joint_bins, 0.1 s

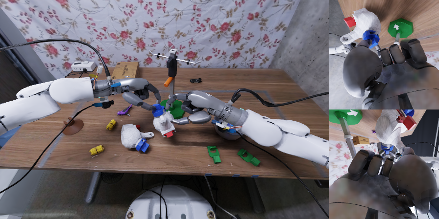R joints -41 -52 -44 -92 -20 44 -13, 429 8 179, -7 86 -51, -82 -34 -46, 37, tips -42 -137 236, -41 -184 236, -13 -138 139, 5 -143 129, 24 -148 124. L joints 27 60 48 -94 -3 -27 -20, 482 62 163, -32 -62 -72, 92 -39 -7, 10, tips -51 158 221, -51 176 222, -25 148 130, -6 152 122, 12 163 111. Camera 111 24 538, 69 1 -73, 0 -100 -1

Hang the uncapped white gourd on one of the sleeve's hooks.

128 134 126 135 119 131 120 110 128 128 128 128 128 128 128 128 128 128 128 128 128 128 128 128 128 128 128 128 128 128 0 128 128 128 128 128 128 128 128 128 128 128 128 128 128 128
